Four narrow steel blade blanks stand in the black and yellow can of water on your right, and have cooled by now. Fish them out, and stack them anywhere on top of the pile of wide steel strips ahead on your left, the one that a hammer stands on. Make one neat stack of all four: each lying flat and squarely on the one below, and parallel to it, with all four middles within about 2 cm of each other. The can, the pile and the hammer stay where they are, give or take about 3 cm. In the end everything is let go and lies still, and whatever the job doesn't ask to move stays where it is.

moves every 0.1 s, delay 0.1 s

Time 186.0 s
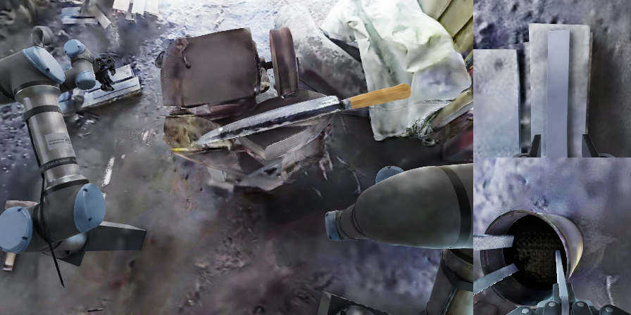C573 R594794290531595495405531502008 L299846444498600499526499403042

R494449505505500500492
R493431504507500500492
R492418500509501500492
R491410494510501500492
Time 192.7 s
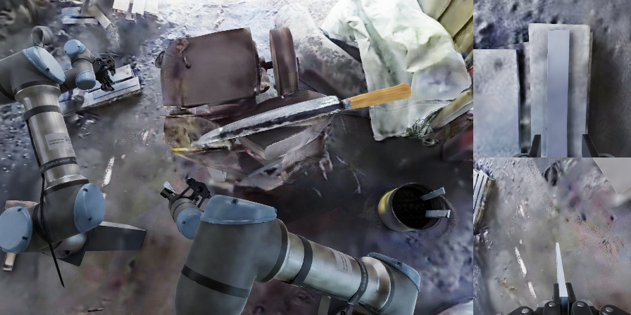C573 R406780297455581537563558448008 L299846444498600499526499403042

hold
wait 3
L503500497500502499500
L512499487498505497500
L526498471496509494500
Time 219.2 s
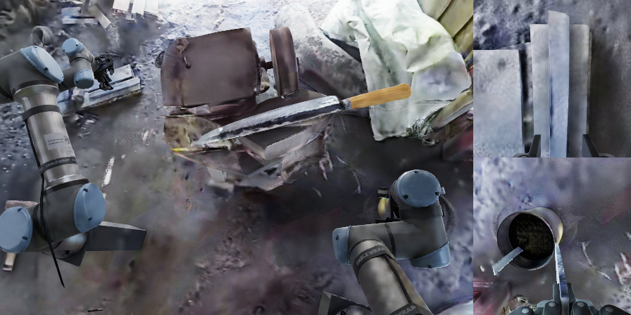C573 R582754288519598508403518517008 L299845444498600499524499403042

R388529499492451503492
R373533489490443503492
R399526487492454502492
R395527476492450501492
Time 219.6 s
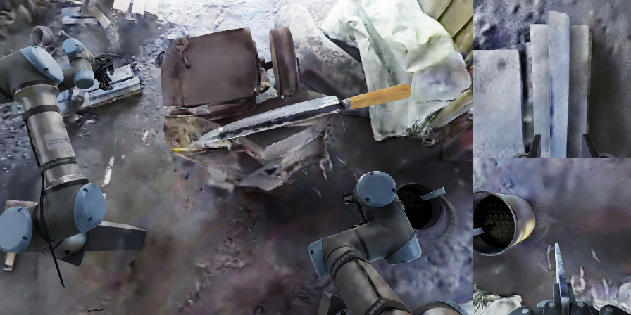C573 R557761289514599508403515480008 L299845444498600499524499403042

R395528464491448501492
R391529452490443501492
R393529442490440500492
R403527436490442500492
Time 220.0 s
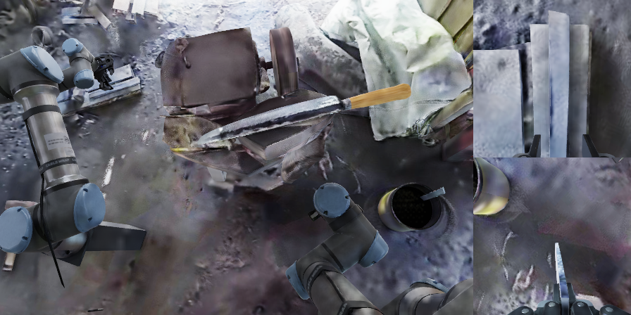C573 R528768280509599506425511435008 L299845444498600499524499403042

R418523437491447500492
R436519443492456500492
R455514456494467500492
R473509470496479500492
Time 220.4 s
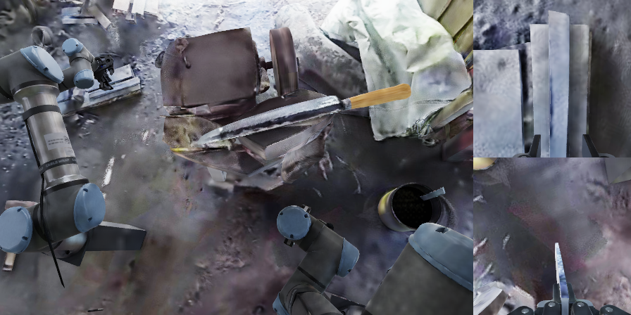C573 R511773267508600503455506411008 L299845444498600499524499403042

R485505482498487500492
R493503491499493500492
R496501495500497500492
R498501498
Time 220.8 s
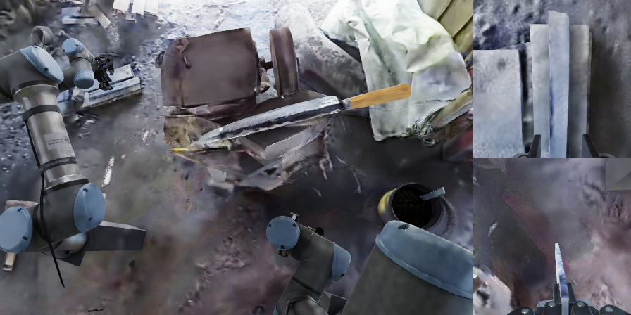C573 R506775262508600501468504405008 L299845444498600499524499403042

hold
hold
hold
R495500503500498500492
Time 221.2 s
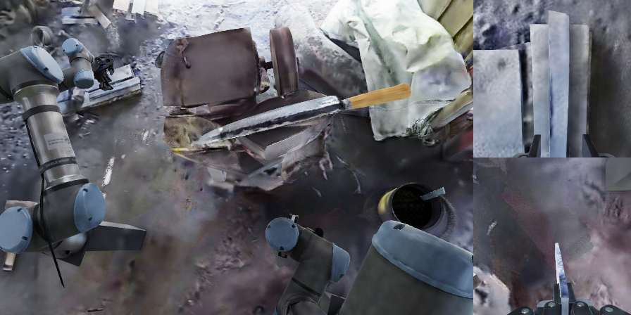C573 R505775261508600501469504405008 L299845444498600499524499403042

R482500511502494502492
R460501522504487505492
R434502535507478508492
R408503547510470510492
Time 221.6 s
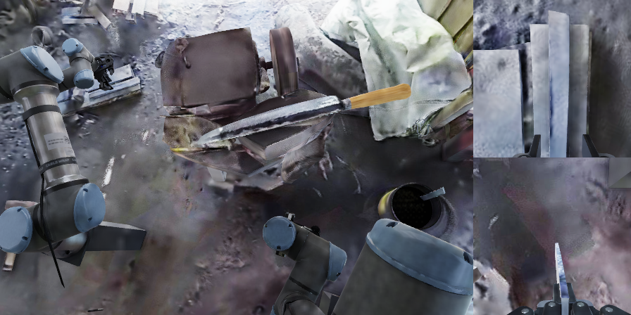C573 R501775264506600503473505404008 L299845444498600499524499403042

R385505556514462512492
R405504546512469510492
R393505548514465511492
R383507549517462511492
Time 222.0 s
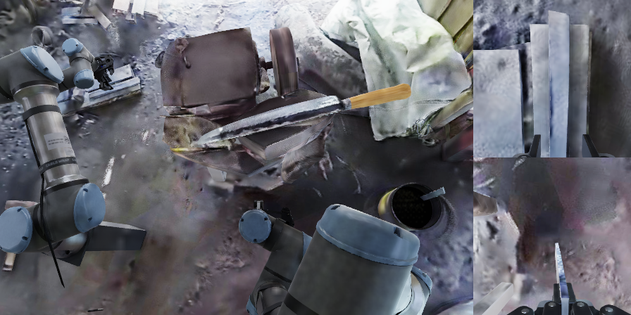C573 R478776275495599513498512401008 L299845444498600499524499403042

R405505539514469509492
R392507541518465509492
R385508540520462509492
R375510540524459509492
